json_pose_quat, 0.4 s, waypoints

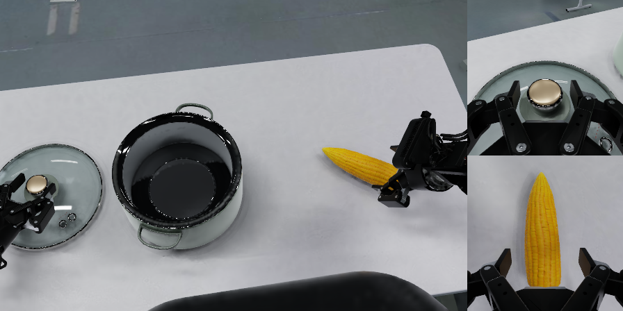R 481 -320 65, 43 25 -87, 82 -51 26, 85. L 484 368 59, 87 -34 -37, -36 -93 0, 66. Camera 93 -1 911, 45 -2 -89, -5 -100 0
{"right": {"position": [0.481, -0.320, 0.065], "rotation": [0.005, 0.829, 0.496, 0.258], "gripper": 0.085}, "left": {"position": [0.484, 0.368, 0.059], "rotation": [0.104, 0.813, -0.153, 0.552], "gripper": 0.066}}

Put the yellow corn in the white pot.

{"right": {"position": [0.492, -0.310, 0.029], "rotation": [0.003, 0.828, 0.500, 0.255], "gripper": 0.076}}
